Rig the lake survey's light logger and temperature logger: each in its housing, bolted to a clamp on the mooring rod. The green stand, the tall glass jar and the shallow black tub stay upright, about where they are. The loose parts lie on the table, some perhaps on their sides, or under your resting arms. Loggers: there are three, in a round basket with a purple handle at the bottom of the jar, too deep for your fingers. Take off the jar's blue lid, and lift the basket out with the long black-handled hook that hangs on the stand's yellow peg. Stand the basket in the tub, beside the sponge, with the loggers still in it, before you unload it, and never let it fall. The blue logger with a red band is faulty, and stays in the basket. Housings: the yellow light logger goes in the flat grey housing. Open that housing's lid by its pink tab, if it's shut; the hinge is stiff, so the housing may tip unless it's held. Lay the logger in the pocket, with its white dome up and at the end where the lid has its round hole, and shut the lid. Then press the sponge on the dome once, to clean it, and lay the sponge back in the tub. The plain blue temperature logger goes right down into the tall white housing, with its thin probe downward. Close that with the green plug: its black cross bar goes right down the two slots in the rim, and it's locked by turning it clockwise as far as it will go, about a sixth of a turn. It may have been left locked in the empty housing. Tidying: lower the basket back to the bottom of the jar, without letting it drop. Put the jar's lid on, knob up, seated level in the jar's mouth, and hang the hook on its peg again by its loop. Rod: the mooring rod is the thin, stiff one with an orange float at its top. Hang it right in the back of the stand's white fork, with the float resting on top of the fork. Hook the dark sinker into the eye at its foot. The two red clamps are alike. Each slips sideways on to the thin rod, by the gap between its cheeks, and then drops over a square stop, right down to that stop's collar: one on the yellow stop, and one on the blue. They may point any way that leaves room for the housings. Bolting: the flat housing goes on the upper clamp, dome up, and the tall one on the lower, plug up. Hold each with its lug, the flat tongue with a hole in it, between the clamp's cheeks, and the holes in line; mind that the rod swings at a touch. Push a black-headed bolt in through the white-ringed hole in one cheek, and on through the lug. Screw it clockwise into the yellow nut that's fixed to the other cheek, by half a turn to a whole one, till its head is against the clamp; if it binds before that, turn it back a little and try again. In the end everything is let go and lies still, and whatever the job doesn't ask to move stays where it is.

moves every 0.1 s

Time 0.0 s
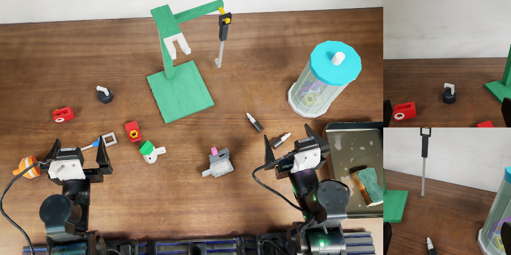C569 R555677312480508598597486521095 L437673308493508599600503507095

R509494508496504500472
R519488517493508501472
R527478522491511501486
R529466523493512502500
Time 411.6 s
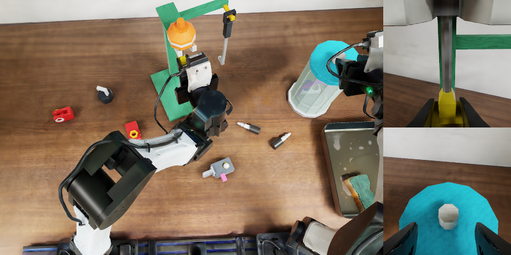C569 R592662350487552584599500515050 L496666356462502593593501538023

L497499507
L498499506
L499499503
hold
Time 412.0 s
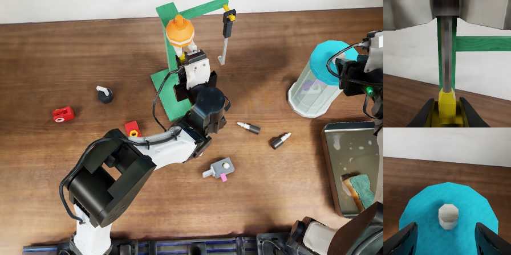C569 R592662350487552584599500515050 L495666358462501593593501538023

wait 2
L500502500
L500504500500500501490
L500506500
L499506499
L499505499
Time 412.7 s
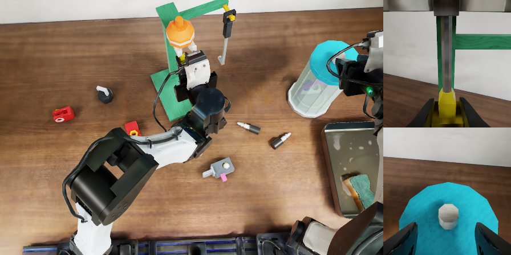C569 R592662350487552584599500515050 L496666358462501593593500538023

L499504499
L499504499
L499504499
L499503499
L499503499
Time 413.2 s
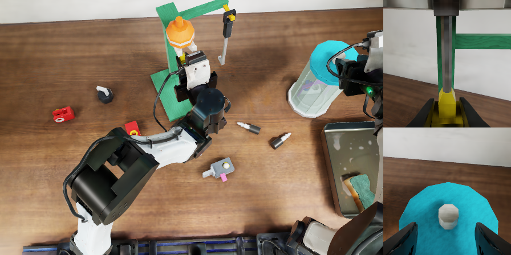C569 R592662350487552584599500515050 L496667358462501593593500538023

L499503499
L499503499
L499503499
L499503499
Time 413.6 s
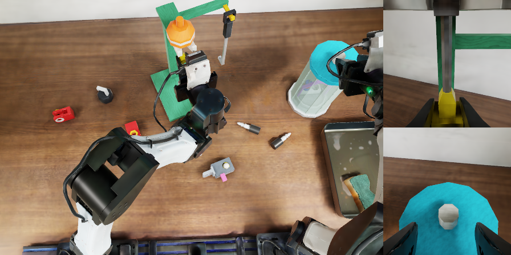C569 R592662350487552584599500515050 L496667358462501593593501538023

L499503499
L499503499
L499503499
hold
hold
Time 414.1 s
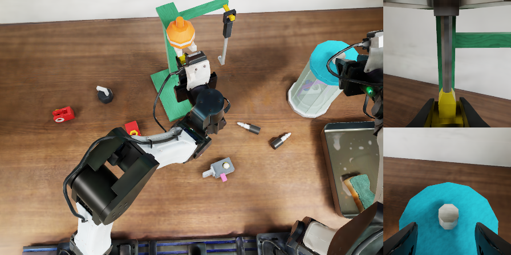C569 R592662350487552584599500515050 L496667358463501593593501537023

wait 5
L499501499500500500540
L499501499500500500540
L500500500500499500540
L501496501501499499528
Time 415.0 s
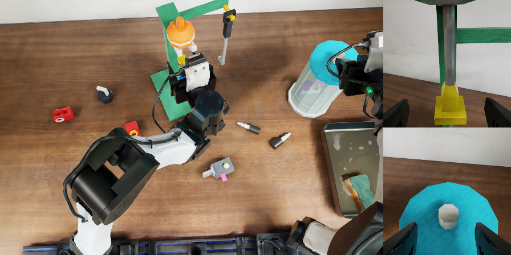C569 R592662350487552584599500515050 L495668358463501593593502537073

L501496501501499499521
L501496501501500499508
L501496501
L501496501
L501496501
L501496501
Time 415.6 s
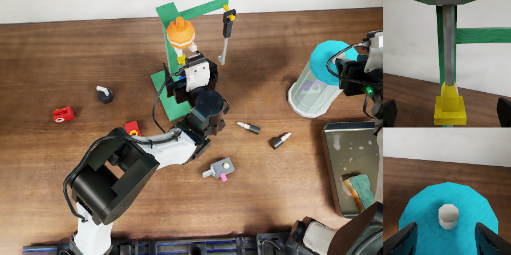C569 R592662350487552584599500515050 L495668358463501593593502537087

L501497501
L501498501
hold
hold
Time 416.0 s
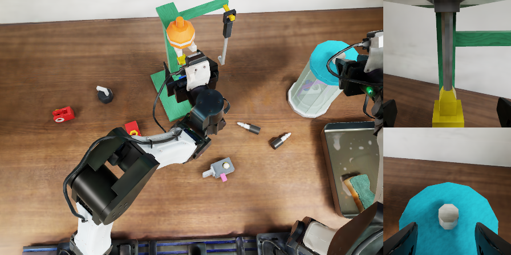C569 R592662350487552584599500515050 L495667358463501593593501537087

hold
hold
R485499496502496500538 L503496495501501499500
R471499492503492500538 L507492491501502498500
R473498491503492500518 L507492491
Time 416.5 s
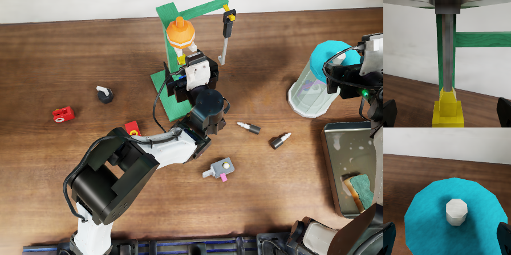C569 R589664349484553584598501518088 L495667358463501593593501537087

R465492490505490500500 L507491486
R460491489506488500500 L510490479
R453494487506486500500 L511489473
R452495487506486501500 L509488470
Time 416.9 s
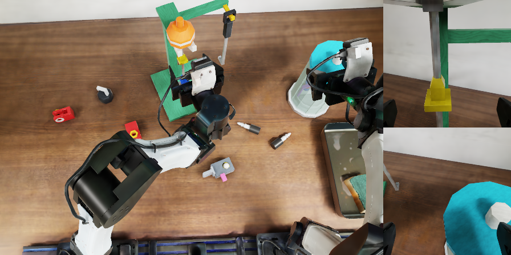C569 R577664346475549583596501528088 L499667354464501593593501536087

R451496487506486501500 L506487468
R450498487505485501500 L504487468
R465497490504490501500 L501490475
R466498491504490502500 L487489475499503501500
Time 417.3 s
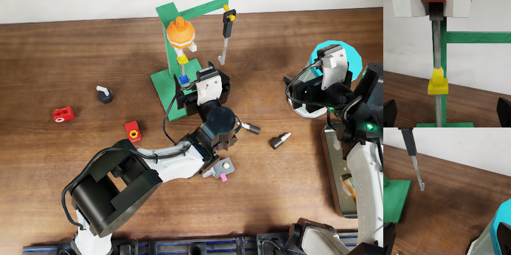C569 R564664344464546581591499541088 L501666347465501594594500535087

R462500490504489502500 L473488472498507503500
R454502488503487503500 L467484469498510503500
R467500490502490502500 L479484478500509500500
R468501490503491503500 L478489483499510501500
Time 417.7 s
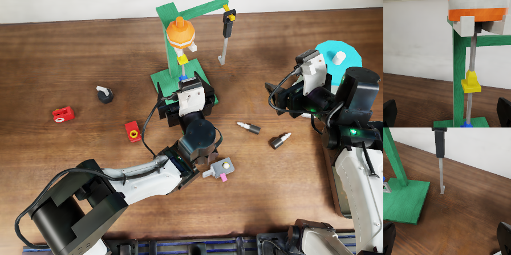C569 R553666342455543578586499551088 L492662339470502595595504530087

R463502490503490503500 L472495483496511503500
R454506487502487503500 L464493480496512503500
R468503490502491503500 L477489485500510499500
R470504490501492503500 L478493487498509500500
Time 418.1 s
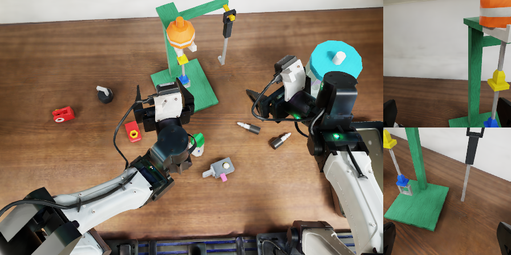C569 R541667340445540573580498561088 L482659335477505597597509523087

R466507490501491503500 L474502487494508503500
R457509488501488503500 L463500484493508503500
R471509491499492502500 L476495487497507499500
R472514492498493502500 L478495487498506498500
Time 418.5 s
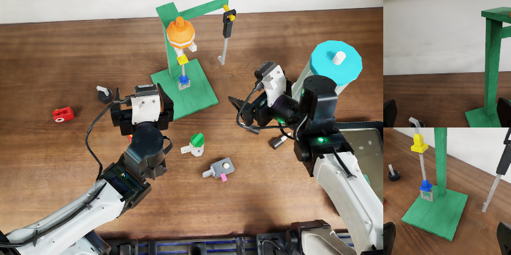C569 R530669337436537568572498569088 L471658332480511597597515518087

R467515493499492502500 L475501486495506500500
R459519491498490502500 L464499483494505500500
R473517493496494501500 L477496487497505498500
R474516493497494501500 L484498488498505497500
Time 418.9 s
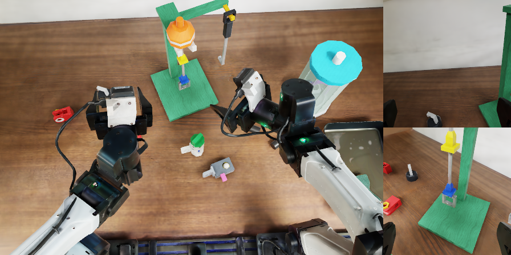C569 R518672335428535560564499577088 L461655329481516597597518516087

R469515494498493501500 L485504488495504498500
R461520492497491501500 L479501486496503498500
R474518493497495500500 L487497490499503497500
R474517494497495500500 L497497494501503497500
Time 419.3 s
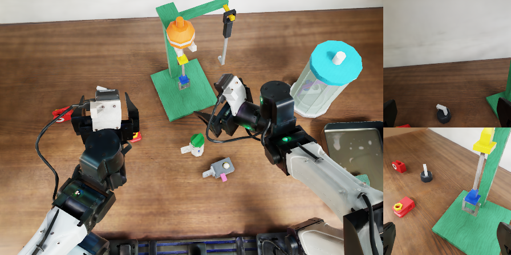C569 R508677333423535553556500583088 L455655326481520596597518515087

R470516495498495500500 L503502497500503498500
R461520495497492500500 L502502497
R474513497498495500500 L501502497
R473509501499496500500 L501502497
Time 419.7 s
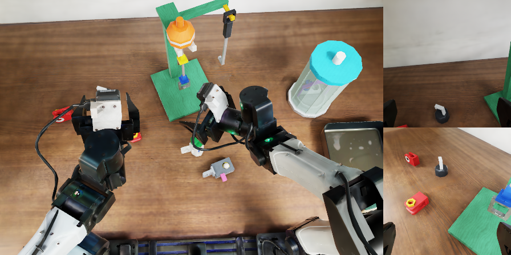C569 R498684330419538545549503587088 L455655326483520596597518514087

R467504504501496501500 L501502497
R458509504501494500500 L500503497
R471505504501496500500 L500504498
R472504507501497500500 L500505499
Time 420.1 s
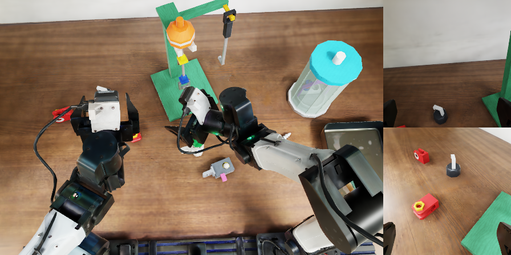C569 R488690330417539539543503590088 L455655325484520597598516513087

R467503510502497500500 L500505499
R458508510501495499500 L500503500
R470505508501497500500
R471505511501498499500
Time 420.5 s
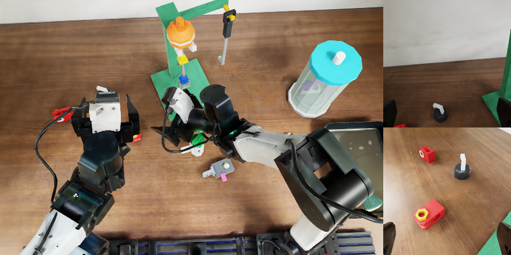C569 R478694332415541534538503592088 L455656325484520597598517513087

R468506515501498499500
R460511516501497498500
R472509510
R473509513501498498500
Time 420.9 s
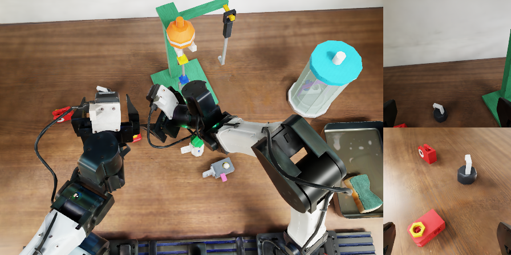C569 R469699335415544530536504593088 L455656325484520597598517513087

R470509519501499498500
R463512524502498497500
R473509515502499497500
R475508518503499498500
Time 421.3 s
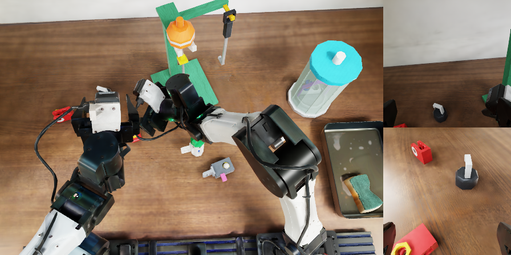C569 R461704341416547529534504594088 L455656325484520597598517513087

R473508523503499497500
R467512529502499497500
R476509519502500497500
R478507518503500498500
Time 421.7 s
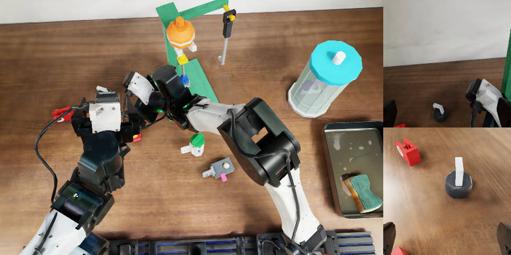C569 R454708349418550528535504594088 L455656325484520597598517513087

R479505519503500498500
R478506521503500498500
R481507517502500498500
R486504511503500499500
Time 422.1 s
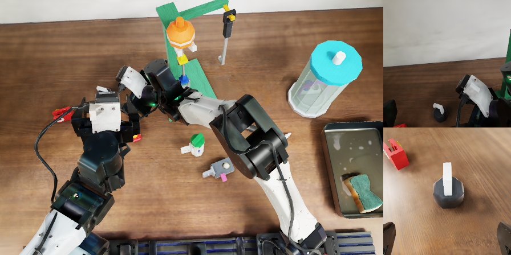C569 R449711355419551529535503593088 L455656325484520597598517513087

R486503507503499499500
R485504505
R484505504
R486506503
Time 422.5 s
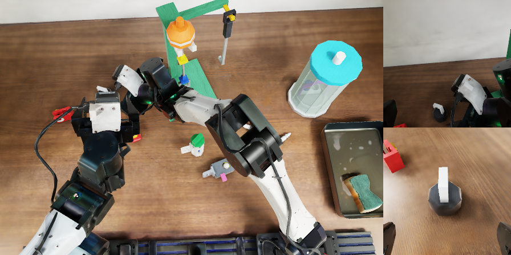C569 R447713356419551529535503594088 L455656325484521596598517513087

R487506502
R487505503
R487504503
R489503502
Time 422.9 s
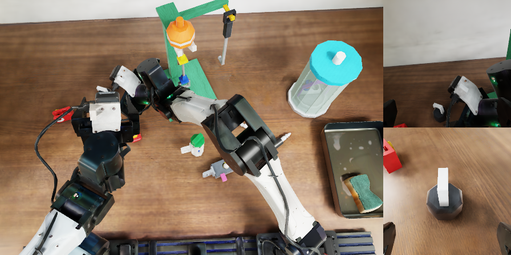C569 R445714357419552529535502594088 L455656325484521596598517513087

R492502501
R493500500
R493500500
R493500500
R493499500
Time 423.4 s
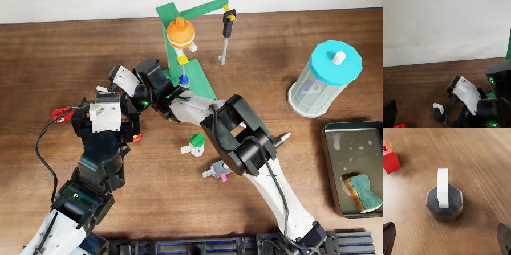C569 R444715357419551529535502594088 L455656325484521596598517513087

R494500500
R497501500
hold
hold
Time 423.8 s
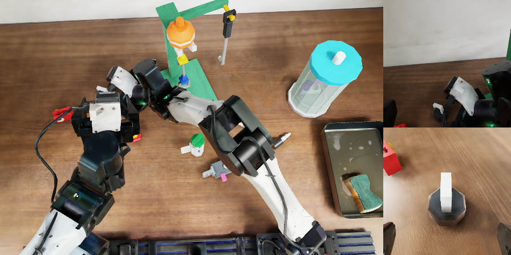C569 R443715357419551529534501594088 L455656325484521596598517513087

hold
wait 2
R493507503
R487514505
R486518503
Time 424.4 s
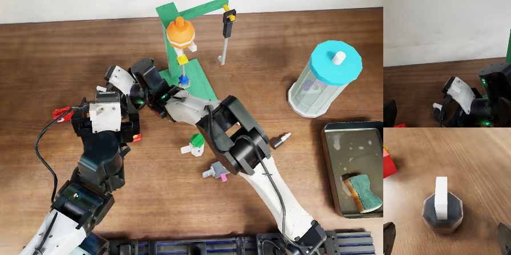C569 R440717359419551530534500594088 L455656325484521596598517513087

R486516501500500500500
R487509502
R488502505
R492499504
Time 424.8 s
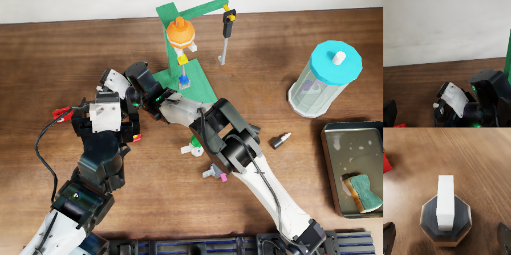C569 R436721360419551529534499594088 L455656325484521596598517513087

R494501503
R494504501
R493506500
R493507500
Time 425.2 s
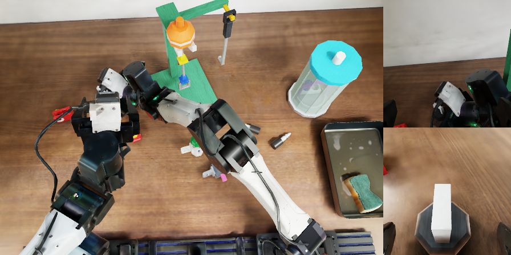C569 R434722361419551530534498594088 L455656325484521596598517513087

R493506501
R495504501
R498502500
hold
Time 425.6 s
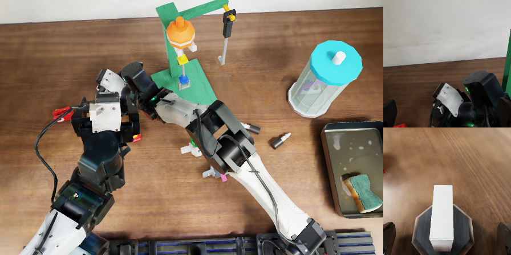C569 R433723361419551530534498594088 L455656325484521596598517513087

hold
hold
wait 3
R499500499498501500460
R500500499499500500460
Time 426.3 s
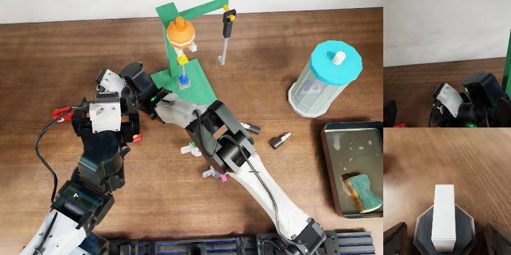C569 R433723361419551529534500594058 L455656325484521596598517513087

R500499500499500500460
R500498501500500500460
R500498501500500500460
R500499501500500501460
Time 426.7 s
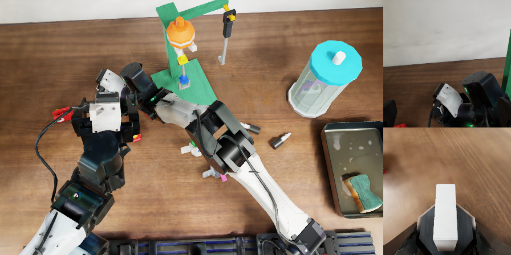C569 R433723361419551529534500594044 L455656325484521596598517513087

R500499501500500501460
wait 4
R499490502502500501490
R498481503503500502490
R498470503503500502490
R497458504504500503490
R498447503504500503490
R498436503504500504490
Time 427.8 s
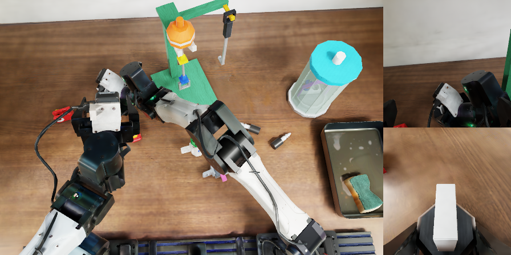C569 R433723361420553528535502594044 L455656325484521596598517513087

R509441498501502504490
R521449493499504504490
R532462487495505503490
R529473489494505502490
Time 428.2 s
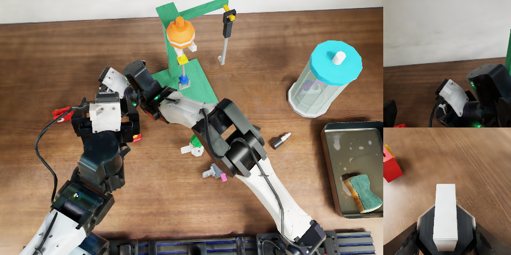C569 R438717356421555528537506593044 L455656325484521596598517513087

R532475488495505504490
R536469486496506506490
R539462481497506507490
R527459487499504507490
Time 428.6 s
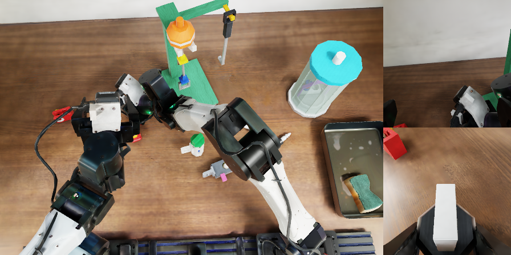C569 R449717350423556529543513589044 L455656325484521596598517513087

R526458487499504507490
R531461484497505506490
R533465482496505505490
R535462486497507506490
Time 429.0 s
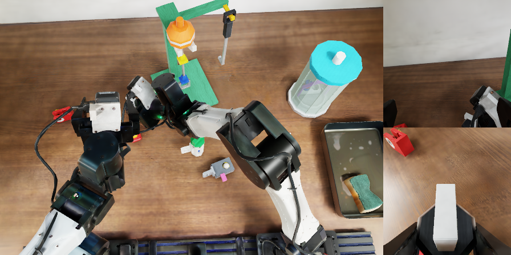C569 R458712344423556531548518586044 L455656325484521596598517513087

R537460486497508506490
R542462485496509505490
R530467491498507504490
R531468493499508503490
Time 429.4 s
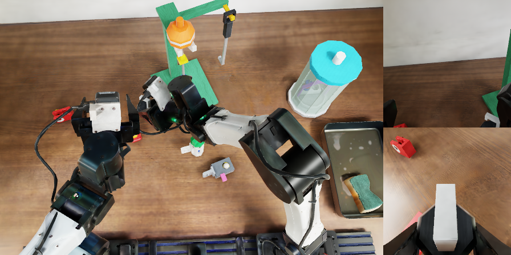C569 R468705340424555534554524581044 L455656325484521596598517513087

R536471491498509502490
R545471489497511502490
R534473495500508502490
R534474497501509502490
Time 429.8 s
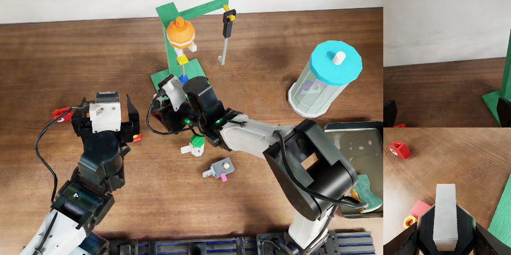C569 R478700338426555539560527575044 L455656325484521596598517513087

R539477495500510501490
R548478494499513501490
R535478497501510502490
R536481500503510502490
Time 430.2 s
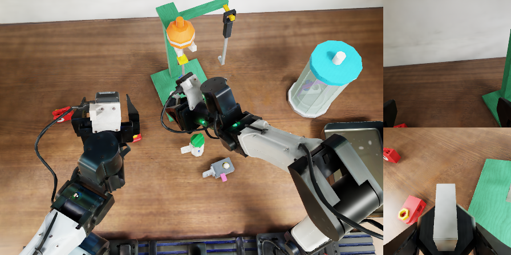C569 R488695337431556546568528568044 L455656325484521596598517513087

R541487500503511501490
R549489502504513501490
R536486502504510502490
R531495507508508501490
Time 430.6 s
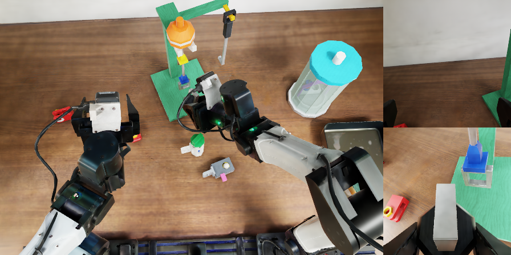C569 R500694339436554555575527560044 L455656325484521596598517513087

R532505510512506500490
R537515511512506498490
R528531512512502494490
R516542513513498491490
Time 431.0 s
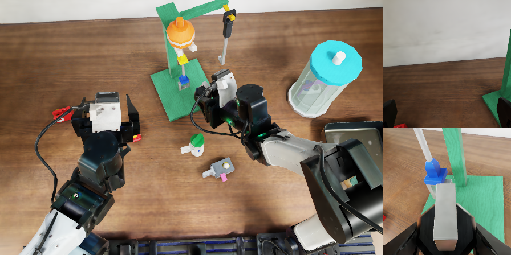C569 R507696347439542567578519559044 L455656325484521596598517513087

R509537506508497490490
R504534503507495490490
R499524505510494491490
R497523507511494491490
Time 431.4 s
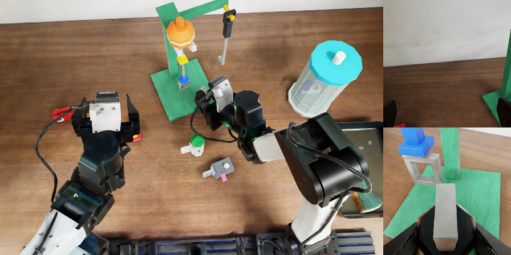C569 R508708350440541568577509563044 L455656325484521596598517513087

R499516505508495493490
R494502504507496496490
R489494503506497498490
R488493502505498499490
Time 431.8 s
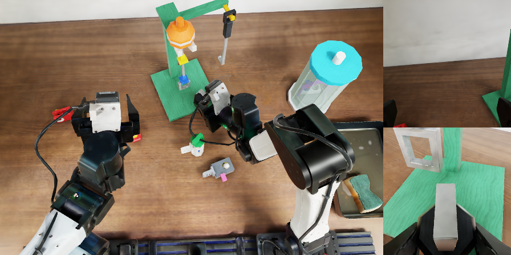C569 R506712351439541568576504565044 L455656325484521596598517513087

R489495500504498499490
R491496500503499499490
R492496501503500499490
R490495501503500499490
